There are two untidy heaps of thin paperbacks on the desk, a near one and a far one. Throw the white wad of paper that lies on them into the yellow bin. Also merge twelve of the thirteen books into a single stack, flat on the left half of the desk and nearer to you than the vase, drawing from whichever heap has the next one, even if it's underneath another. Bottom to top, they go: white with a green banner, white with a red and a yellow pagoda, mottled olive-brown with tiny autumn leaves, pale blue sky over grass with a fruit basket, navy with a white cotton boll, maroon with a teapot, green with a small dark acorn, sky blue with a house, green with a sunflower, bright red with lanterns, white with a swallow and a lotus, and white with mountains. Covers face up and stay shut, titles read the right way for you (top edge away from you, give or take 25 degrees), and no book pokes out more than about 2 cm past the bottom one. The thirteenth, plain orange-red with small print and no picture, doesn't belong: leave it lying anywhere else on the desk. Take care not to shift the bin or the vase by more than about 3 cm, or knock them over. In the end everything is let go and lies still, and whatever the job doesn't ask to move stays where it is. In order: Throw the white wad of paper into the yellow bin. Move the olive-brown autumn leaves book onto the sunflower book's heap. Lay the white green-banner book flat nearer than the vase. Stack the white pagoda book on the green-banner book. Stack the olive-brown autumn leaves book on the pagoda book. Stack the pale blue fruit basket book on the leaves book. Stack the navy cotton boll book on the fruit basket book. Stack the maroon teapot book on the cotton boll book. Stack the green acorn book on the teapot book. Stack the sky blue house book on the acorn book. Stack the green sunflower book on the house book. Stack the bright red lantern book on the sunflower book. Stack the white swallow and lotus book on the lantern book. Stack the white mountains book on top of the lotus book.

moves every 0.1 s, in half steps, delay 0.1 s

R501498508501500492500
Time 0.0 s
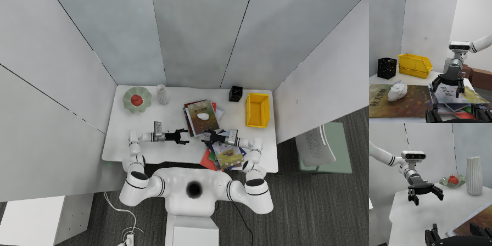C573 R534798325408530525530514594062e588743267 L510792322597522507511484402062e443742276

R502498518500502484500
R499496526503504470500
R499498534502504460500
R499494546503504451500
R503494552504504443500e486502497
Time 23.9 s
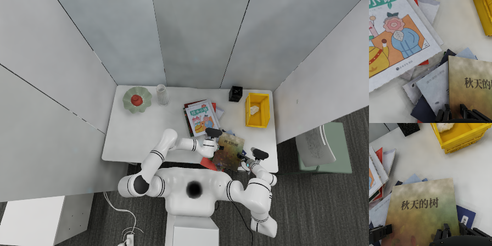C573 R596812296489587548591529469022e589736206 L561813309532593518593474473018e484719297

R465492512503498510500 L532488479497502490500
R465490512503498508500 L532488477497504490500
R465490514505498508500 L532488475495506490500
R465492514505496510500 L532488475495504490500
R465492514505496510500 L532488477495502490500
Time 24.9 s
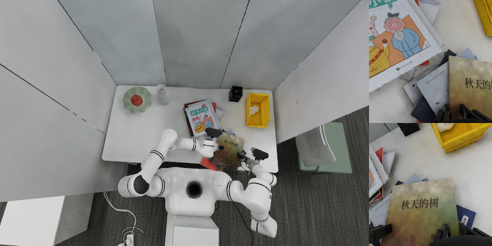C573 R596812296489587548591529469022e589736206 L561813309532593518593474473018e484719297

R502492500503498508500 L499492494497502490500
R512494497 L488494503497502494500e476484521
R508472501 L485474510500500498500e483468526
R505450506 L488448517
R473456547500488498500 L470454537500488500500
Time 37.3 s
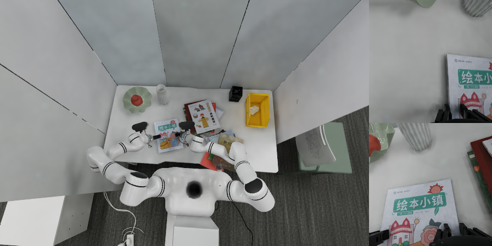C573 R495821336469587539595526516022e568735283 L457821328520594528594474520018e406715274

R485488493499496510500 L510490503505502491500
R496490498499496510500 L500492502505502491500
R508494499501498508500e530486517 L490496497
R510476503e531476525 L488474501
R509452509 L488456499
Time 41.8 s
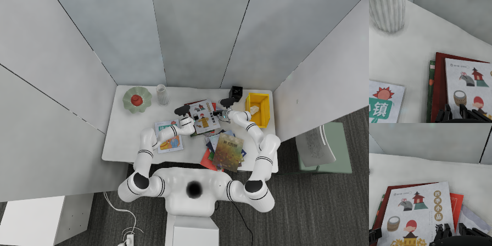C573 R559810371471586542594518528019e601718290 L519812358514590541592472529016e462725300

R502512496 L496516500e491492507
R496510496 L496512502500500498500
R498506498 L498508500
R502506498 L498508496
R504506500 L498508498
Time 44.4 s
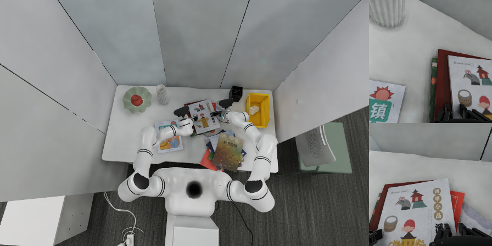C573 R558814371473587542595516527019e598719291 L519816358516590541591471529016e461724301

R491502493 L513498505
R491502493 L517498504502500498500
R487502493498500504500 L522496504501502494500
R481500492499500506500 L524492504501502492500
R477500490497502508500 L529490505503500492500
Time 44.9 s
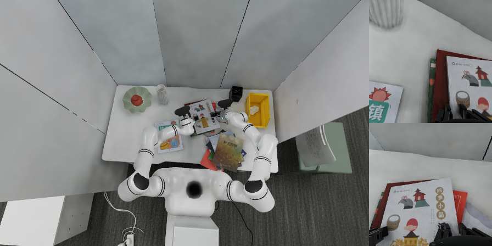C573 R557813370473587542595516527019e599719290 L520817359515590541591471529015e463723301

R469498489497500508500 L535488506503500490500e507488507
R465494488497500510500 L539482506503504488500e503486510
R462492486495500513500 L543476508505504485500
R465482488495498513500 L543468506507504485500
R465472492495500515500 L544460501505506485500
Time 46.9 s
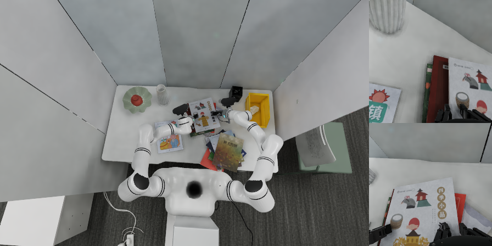C573 R557807369469586541594522524021e603716290 L520810361519588544589466531018e457720303

R446488481499498508500 L525478487503506490500
R429486475501496510500 L508476483503506492500
R421484470501498510500 L498474480503508492500
R408486461501498510500 L485476473503508492500
R397484458503498510500 L475478468505508491500
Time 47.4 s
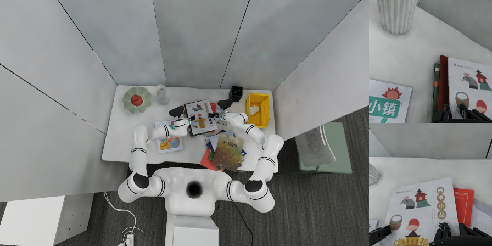C573 R552806365470586541595523522021e604716289 L514809357518588543589467530018e451721303

R382488450503498510500 L460482460505508491500
R371490441503496512500 L447484457503508494500
R365492435503496512500e458558482 L437486456503508494500e410510447
R362492432503498512500e447564477 L435484456505508493500e409510435
R360496428501498514500 L433488455505506493500
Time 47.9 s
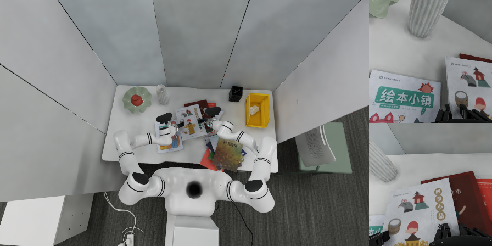C573 R531806354471584545596523519021e598723287 L494807345520588544591467525018e428721293

R360498428501496514500 L433490455506508495500
R364502430501496512500 L437494456506510495500
R366502429501498512500 L439498458505508493500e433488416
R377506434499498512500 L448502463503508494500e445492415
R385508439499496512500 L458504464503506492500
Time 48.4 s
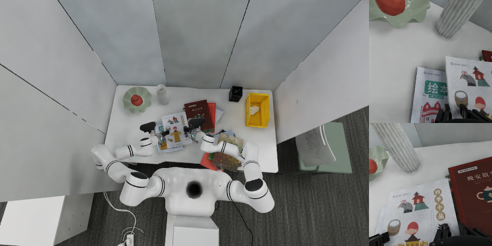C573 R507808341471582548596525516021e582734283 L470810333519587545593469520018e409718276

R404514450499496512500 L477508474505504491500
R417516456499496512500e456502501 L490512481505506493500
R434516467499496510500e471492511 L507514491503506492500
R442510480501492508500 L518512498503504492500
R452510485501492510500 L526510501503504492500e509526475
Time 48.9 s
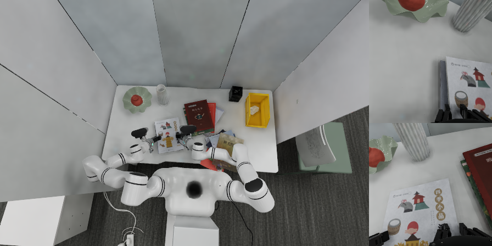C573 R496815334470582549596526514021e572737281 L458816327519587545593470519018e403717264

R458510484499494510500 L534512502503506492500e514530476
R464502486499496510500e493490511 L539502504503502488500
R462494484499494510500e495488515 L537492504503502490500
R463486490501492508500 L537486508503504490500
R463488488499494508500 L537484508503504490500
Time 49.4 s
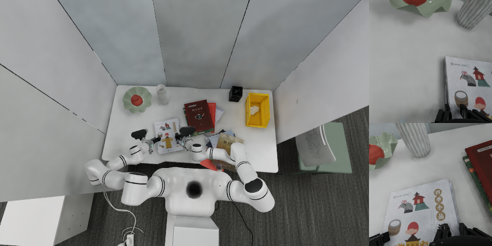C573 R495819333470581550595527514021e570736282 L458819326519587545594470519018e404721260

R464488486499494508500 L537484508505504491500
R464490484497494510500 L537484508505504491500
R464490484497494510500 L537484508503504492500
R464490484499494508500 L537484508503504492500
R462488484499494508500 L537484508503504492500
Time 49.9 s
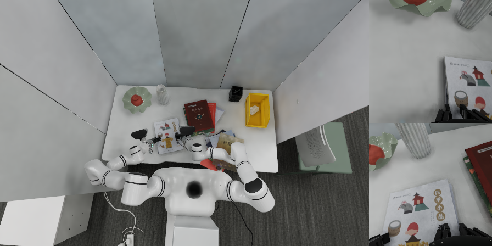C573 R495819334470581550595526514021e570736283 L458820326519587545593470519018e405721260

R462490484499494508500 L535484508505504489500
R464490482497494510500 L537484508505504489500
R464490482497494510500 L535484508505504491500
R462488482497494510500 L535484510503504492500
R462490484499494508500 L535486508503504492500
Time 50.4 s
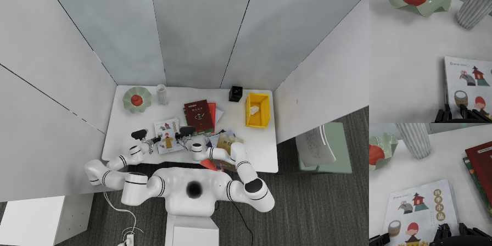C573 R495818334470581550595526514021e570736283 L458819326519587545593470519018e404721260

R477490488499494508500 L523488508505504491495
R489490493499494510500 L510490503505504491505
R500492496497496510500 L498492500503504492500
R512496501497498506500e525478526 L490494497501502494500
R512474503e522466536 L490470499e486482483
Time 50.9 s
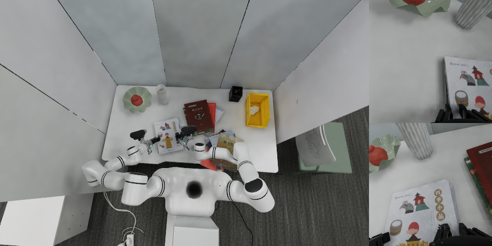C573 R495818333466581548594531516020e574735284 L457819326523586546592466517014e403718259

R511448511 L492446499e482472484
R542440494498504498500 L532436495500506500500
R580442478494508499500 L565438489496512504500
R618470470490514497500 L607458489496518502500
R637496466489516495500 L626482489496520504500e558572552
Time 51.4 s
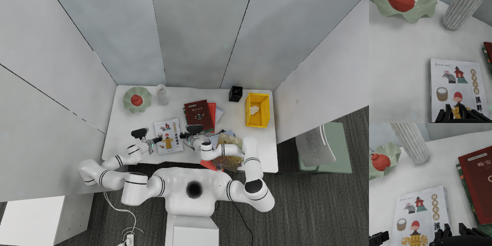C573 R502806330465581547594532515019e583728289 L463808323525587543593467514014e401715260

R643508459487518495500 L639496482494522503500e580586554
R640506457488518497500 L647494481496520500500
R640506455488518497500e604488419 L643494481496520500500
R640508451486516497500e599484405 L643494481494522501500
R639510447486518497500 L641492482494522501500
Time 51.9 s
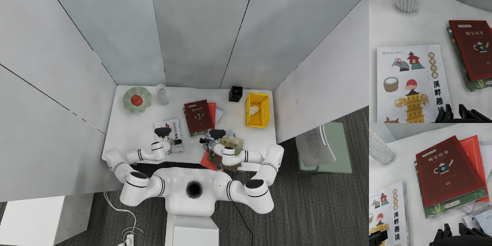C573 R538804319473587542595531499019e611723276 L497806318527590533596472498014e423732277

R639508447486518497500 L642492477494522503500e627532543
R635506448488518497500 L642494475494522503500e632522535
R637504448487518495500e563434407 L646494471494522501500
R635504446485516495500e551428408 L644492473494522501500
R635508442486518497500 L642492473494522501500
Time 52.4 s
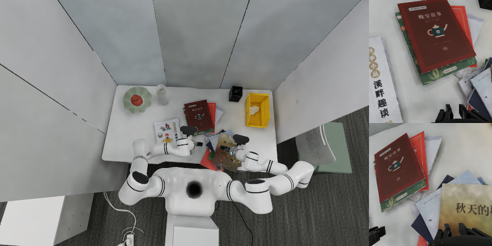C573 R570805307480591535595528483019e630709255 L529806313528593523595475483014e454736289

R627512447488516497500 L632498474494522501500
R618514452490514497500 L622504473494520501500e606434535
R583514469492512499500 L589506481498514500500e578432534
R556514480496508498500 L562502494502510498500
R521506494e501496488 L528502499
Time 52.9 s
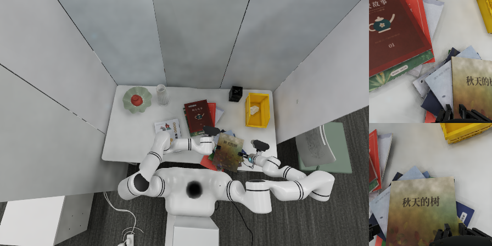C573 R597809295485595529592524470019e636693245 L556808309529595514593476471014e478725295

R508502497 L514498497
L504498498e505492506
L504498500e505492506
L506496503
L504498502
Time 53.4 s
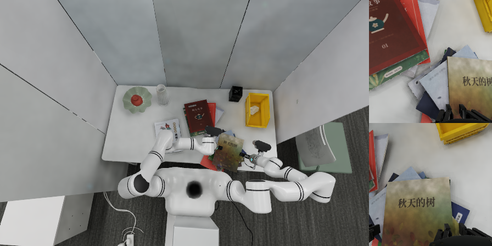C573 R598809295485595529592524469019e636692244 L558809308529595514592476470014e481723296

L504498500
L506498499
L504498502
L504498502
L504496500
L504496500
L504498502
L504498502
L504498502
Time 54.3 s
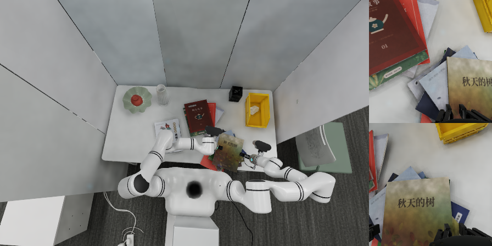C573 R598809295485595529592524469019e636692244 L558809308529595514592476470014e481723296

L504498500
L504498500
L504498500
L504498500
L504498500
L504498500
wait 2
R500506500 L502504500
R500510500 L500510500
R498512500 L498514500
R498512500 L498514500e507480511
R498514500 L498512500e508474515
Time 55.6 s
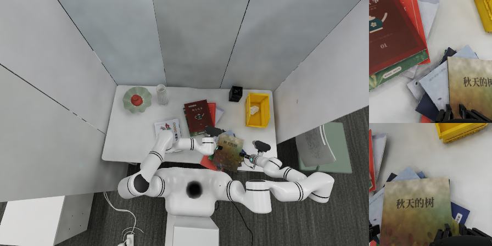C573 R599811295485595529592524469019e636694244 L558810308530594514592475470014e481723296

R496514500 L501506506
R496512500 L499510506
R498512498 L498514500
R500510498 L500512498500498500500e509484505
R498508498 L500508498e511478509
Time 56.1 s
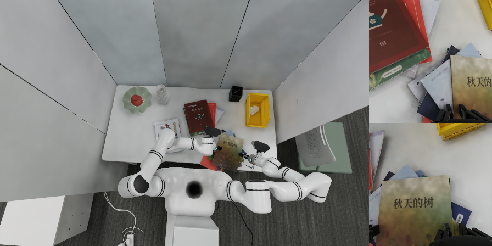C573 R598814295485595529592524469019e635697244 L557814308530594514592475470014e482720298

R498506500 L502500504
R498506500 L500502504
R500506500 L498504504
R500506498 L498506500e509484505
R500500500 L500500500
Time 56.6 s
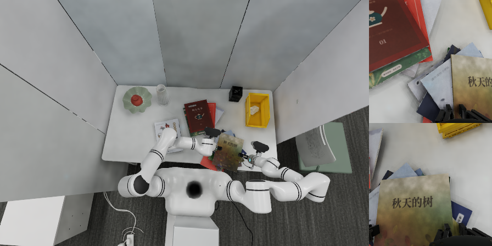C573 R598816295485595529592524469019e635698244 L558814308530594514592475471013e483718299

L500500500
L495502494
L498500496
hold
hold
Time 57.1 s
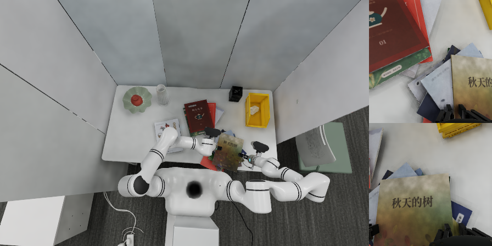C573 R598816295485595529592524469019e635699244 L558814308530594515592475470012e483716299

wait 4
R494500501 L504500496
R488500501 L507498493
R486500503 L511498493
R486502503 L512500497500500498500
R484500504500502504500 L516498496500500496500e510484503
R483498506503500506500 L519494494499500494500e511480505
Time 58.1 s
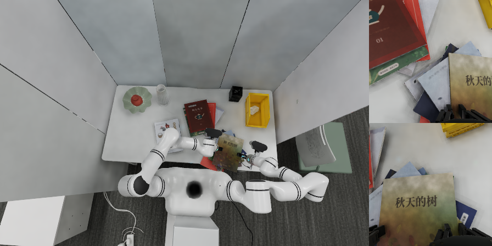C573 R596816296485595529592524469019e635700244 L559814307530594514592475471012e485716299

R477494508503500508500 L525490493497500492500
R469492511503500510500 L531488491497500490500
R467488511503500512500 L535484490497500488500
R463484514505500514500 L537480486497502486500
R464472518507500513500e501490494 L535472484496502484500e495478515
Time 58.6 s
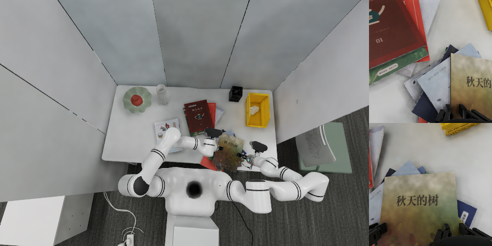C573 R596816295484595528591525468021e635699244 L560814308531594515593474472014e486713300

R464464518508498515500 L531464485494502484500e492472519
R461458516508498515500 L531456487495504486500
R462452520507498513500 L531456487497504486500
R462464520507498513500 L529468487497502488500
R460478522507498511500 L527480487497502490500
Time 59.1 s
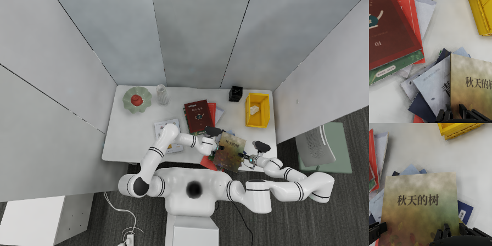C573 R596810294481594528591528468021e636693244 L561808308535593513591469472015e484709303

R460484520507498511500 L527486485497502492500
R462484520507498509500 L526488483497502492500
R462486518507498511500 L526488481497504492500
R462486518507498511500 L526488481495504492500
R462486518507500511500 L528488481495502490500
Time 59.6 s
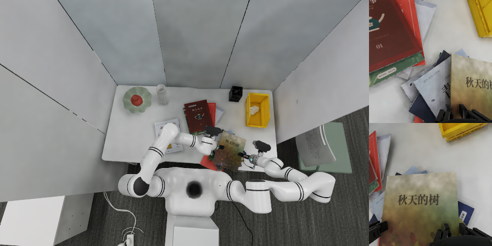C573 R596810295481594529590528468021e636692244 L561807308535593514591470472015e483708303

R462486520507500509500 L528488483497502490500
R461486516505498510500 L528488481497504490500
R459488514505498510500 L526488481495504492500
R460486518505498512500 L526488481495502492500
R461486516507498511500 L528488483497502490500
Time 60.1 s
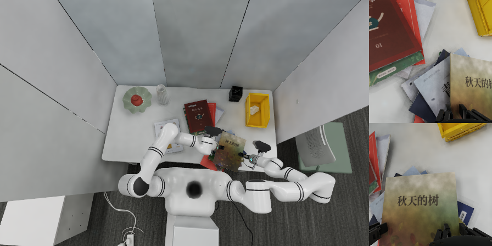C573 R596810295481594529590528468021e636693243 L561807308535593513591470472015e483709303

R462484520507498509500 L528488483497502490500
R462486520507498509500 L528488481497502490500
R460486518505498512500 L526490481497502492500
R460486518505498512500 L526490481495504492500
R462484522507498511500 L526490481495504492500
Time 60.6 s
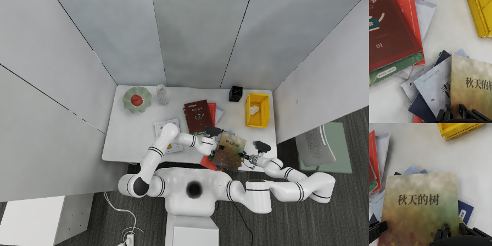C573 R596810294481594528590528467021e636692243 L561807308535593514591470473015e483708303

R464486522509498509500 L528488483495502490500
R464486522507498509500 L528488483497502490500
R461488516505498510500 L528488483497502490500
R461486516505498510500 L528488481497504490500
R452484523507496509500 L516488482495502490500
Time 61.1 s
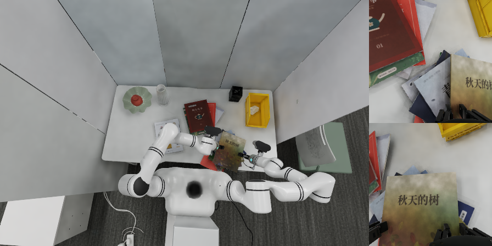C573 R596810295481594529590528468021e636693244 L561807308535593514591470472015e483708304

R440484526507494509500 L505486485495500490500
R419484530507492509500 L485488493497496490500
R405484536505490510500 L472488499499494490500
R386484542505486512500 L452488505499494492500
R374482547507484511500 L441488508497492490500
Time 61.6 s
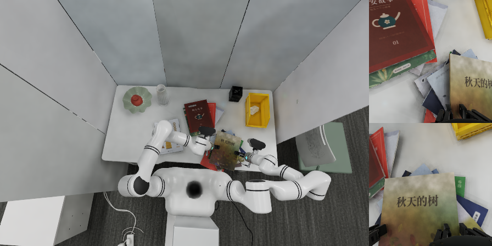C573 R590809297482594528592527470021e635697246 L554807309536592515592468476015e476708306

R358482551507482511500e467584548 L425490514497488490500e394526507
R348482552505480510500e454592561 L415490517499486490500e381534494
R340484547503482512500 L409492517499484490500
R340484545505480512500 L410490519499486490500
R340484547505480510500 L412490521499486490500
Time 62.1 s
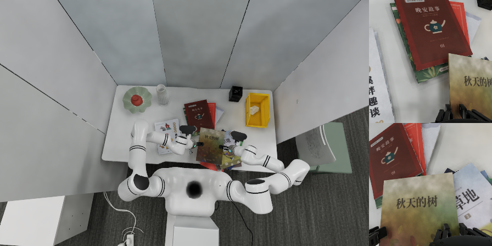C573 R563809309479594526595526483021e625716261 L526807314535592520594467488015e448712306

R342484544503480510500 L413488519501486490500e382516448
R341484540503478510500e401548573 L413490519501486490500e383518436
R341486536501480510500e396544563 L413494517499484488500
R340490530499482510500 L413494519499486488500
R342490530501480510500 L416494523501486488500
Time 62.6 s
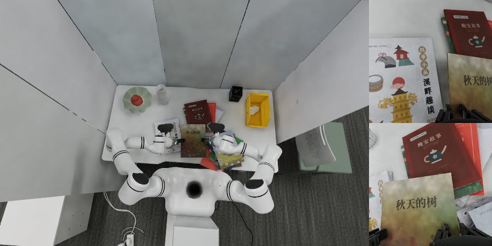C573 R535809321477594525597524497021e603726281 L497808320533591525594465502015e421712295

R344492526501478510500 L418496521501486490500e427480433
R344494526499480510500 L418500521503486490500e437480434
R352496523499482510500e384496528 L424502520501484490500
R357496517499482510500e389490519 L432502519501488490500
R378502508499486510500 L450502519503492490500e477482470
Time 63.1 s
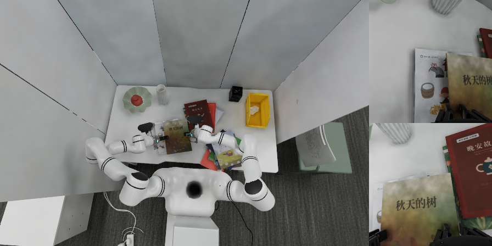C573 R508811331476595522597523511021e577726292 L471811324532590529592463514015e406705282

R390504505499488510500 L462504518503492492500e483492476
R415510499499490508500 L487508513503492490500
R431514491499494508500 L503512512503498492500
R450516485497496510500e472492499 L519514508503500492500
R460516484497498510500e484492502 L529512507503502490500
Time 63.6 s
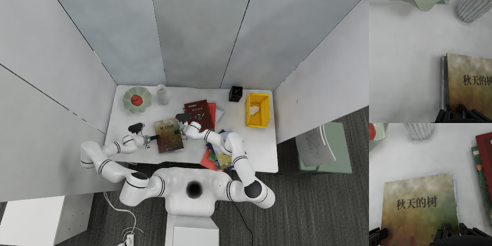C573 R495815335475595520596522517021e561724293 L458816326530590531591463519015e402703278

R467502491499500510500 L537500506503502490500
R465492494499498508500 L537490508503502492500e502512496
R465490490499498508500 L535486508503504492500
R465490488499500510500 L535488504503502490500
R464492486499498510500 L535486508503502490500
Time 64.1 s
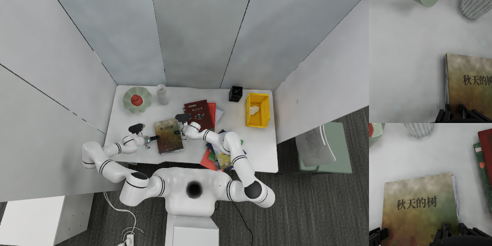C573 R494818335474595520596522517021e559722293 L457819326530590531591463519015e403705277

R467492487499498510500 L535484510505502489500
R467492487499498508500 L535484512505502491500
R467492487499498508500 L535484512505502491500
R467492487499498508500 L537484508503502490500
R467492487497498508500 L537484506503502490500
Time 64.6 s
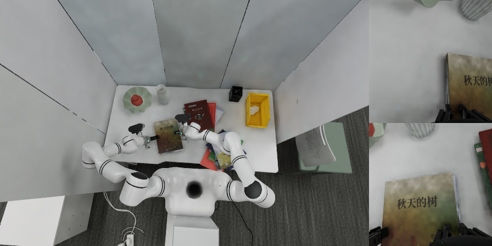C573 R494818335474595520596523517021e559722293 L457819326530590531591463520015e403705277

R467492487497498508500 L537484510505502491500
R466492485499500510500 L535484512505502491500
R466492483499498510500 L535486506503504490500
R466492485497498510500 L535486506503504490500
R467490489497498508500 L535482512505502491500
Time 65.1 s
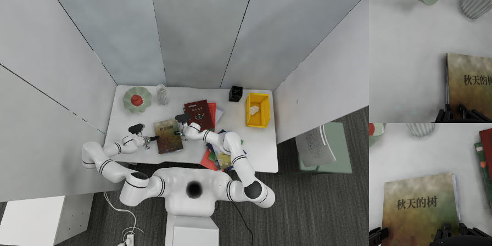C573 R494818335474595520596522518021e559722293 L457820326530590530591463520015e403705277

R467490489497500508500 L535482512505502491500
R467490487499500510500 L535486508503502492500
R466492483499500510500 L535488506503502490500
R466492485499498508500 L535486506503502490500
R467492489499498508500 L537484508505502491500
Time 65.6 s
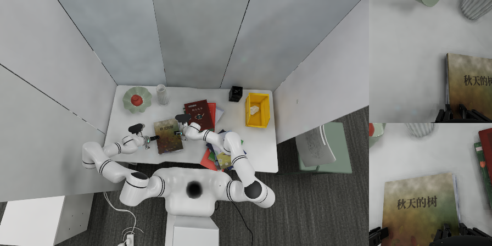C573 R494818335474595520596523517021e560722293 L457819326530590531591463520015e403705277

R479492492499498508500 L525486506505502491500
R489492493497498510500 L510490497503504490500
R500494498497498508500 L500492496503502492500
R510496503499500506500 L488490503504500496500e491490491
R512478503 L488474497
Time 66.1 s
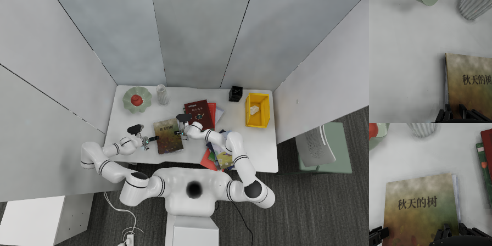C573 R494817335471594519595526519020e563722294 L457818325534589531590460517014e402703277

R512462503e526472521 L486456497
R548454497e563468524 L525446491498500500500
R580450492 L561446484494500503500
R622476490502500496500 L599470470490502501500
R637496486502498496500 L613496462486502503500e538584522
